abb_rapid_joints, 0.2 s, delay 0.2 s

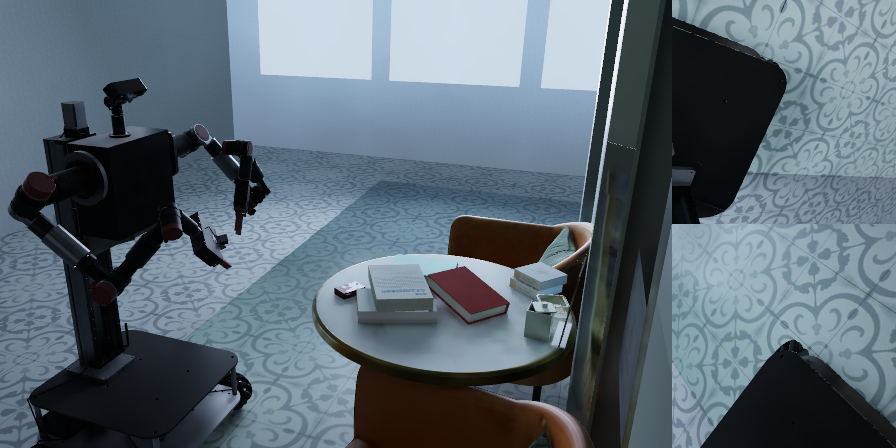R joints 136 -101 -92 -91 39 114 -2, 433 -41 153, 13 69 -72, 60 -63 -49, 70. L joints -123 -71 136 -141 -54 106 -111, 358 173 157, 11 -50 -86, 42 -76 50, 70. Torso joints 456. Base. Head 0 51. Camera 1417 -1564 909, -35 87 -34, 93 37 0
T_ROB_R: MoveAbsJ [135.8,-100.7,-91.8,-90.7,39.2,114.2,-2.2], vmax, fine, tool0;
T_ROB_R: g_MoveTo 70.0;
T_ROB_L: MoveAbsJ [-123.2,-71.2,136.4,-141.2,-53.9,106.2,-111.0], vmax, fine, tool0;
T_ROB_L: g_MoveTo 70.0;
Set_torso [455.8];
Set_base [0.0,0.0,0.0];
Set_head [0.0,51.5];

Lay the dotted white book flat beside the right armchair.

Set_base [19.9,2.2,0.0];
Set_head [0.0,51.4];
